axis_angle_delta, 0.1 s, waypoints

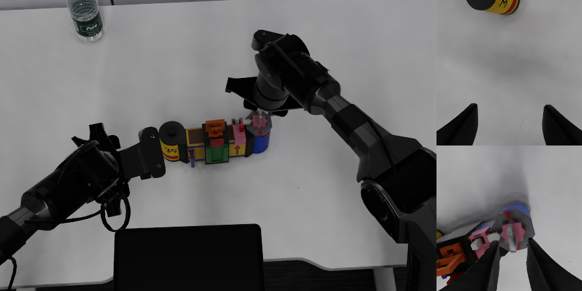R 377 -91 146, 23 6 -97, -24 -96 -12, 22. L 265 170 158, 45 1 -89, -88 -16 -44, 51. Camera -193 17 1144, 45 -2 -89, -5 -100 0

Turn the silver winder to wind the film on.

right position: 0.2 0.4 -0.2; rotation: -0.17 -0.34 0.93 1.6; gripper: 2.1
left position: -0.9 2.5 0.0; rotation: -0.57 0.08 0.82 16.5; gripper: 5.9
